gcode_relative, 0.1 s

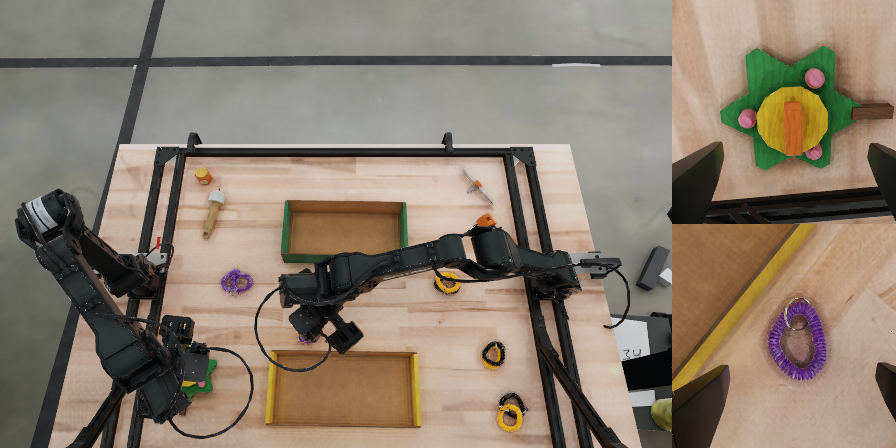R -94 61 55, -20 26 -95, 77 64 1, 80. L -195 339 80, 0 0 -100, -100 10 0, 79. Camera -301 6 1047, 41 1 -91, 0 -100 -1

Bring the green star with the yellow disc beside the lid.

T1 G91 G1 X0.0 Y0.0 Z-0.3 A0.0 B0.0 C0.0 S80.4
T2 G91 G1 X0.0 Y0.0 Z0.0 A0.0 B0.0 C0.0 S78.1
